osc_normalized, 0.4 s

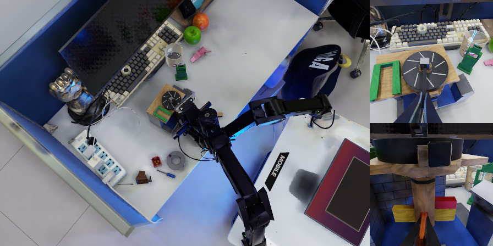R 502 5 65, 95 -30 -1, -30 -95 -2, 4. L 473 13 168, 84 -26 -48, -28 -96 2, 5. Camera 269 337 1332, 14 -23 -96, -86 -50 0

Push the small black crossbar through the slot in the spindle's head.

[0.000, 0.000, 0.000, 0.000, 0.000, 0.000, 1.00, 0.041, -0.022, 0.001, 0.000, 0.000, 0.000, 1.00]
